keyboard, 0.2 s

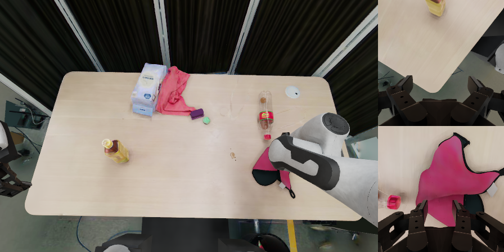R 386 809 208, 0 100 0, 6 0 -100, 38. L -434 548 94, 0 100 -1, 55 0 -83, 85. Camera 902, 1 93 38, 100 -1 0

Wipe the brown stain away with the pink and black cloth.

R> x1
